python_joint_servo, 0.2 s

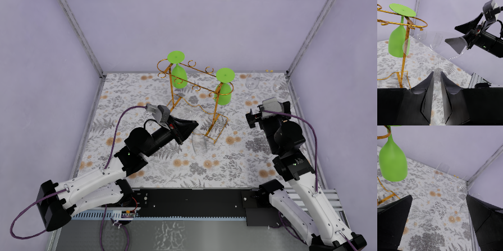R joints 21 35 39 -5 15 -23, 278 -254 314, 99 12 0, 11 -91 40, 90. L joints -53 52 38 25 2 -22, 200 9 322, 57 -80 19, -80 -49 35, 10. Camera -169 19 940, 50 1 -86, 1 -100 -1
right.servo_j([0.375, 0.607, 0.685, -0.081, 0.254, -0.404])
right.gripper.move(0.090)
left.servo_j([-0.921, 0.907, 0.656, 0.445, 0.035, -0.386])
left.gripper.move(0.010)

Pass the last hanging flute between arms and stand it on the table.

right.servo_j([0.538, 0.586, 0.780, -0.156, 0.349, -0.535])
right.gripper.move(0.091)
left.servo_j([-0.916, 0.877, 0.687, 0.304, 0.076, -0.538])
left.gripper.move(0.000)
